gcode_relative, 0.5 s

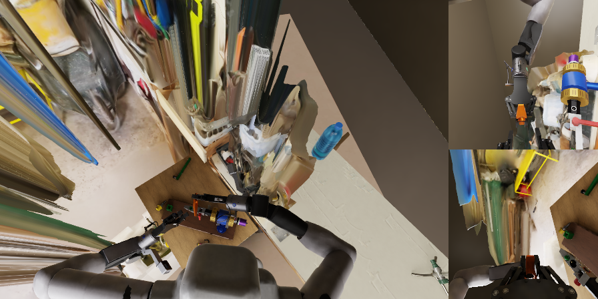R 348 130 215, 16 93 -34, 16 -36 -92, 14. L 284 180 180, 51 -77 38, 16 -35 -92, 38. Camera 37 12 1202, 47 2 -88, 5 -100 1

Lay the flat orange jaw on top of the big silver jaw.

T1 G91 G1 X0.3 Y-0.3 Z-0.1 A0.0 B0.0 C0.0 S0.0
T2 G91 G1 X9.8 Y-16.1 Z9.9 A-0.1 B-0.1 C-0.1 S38.2
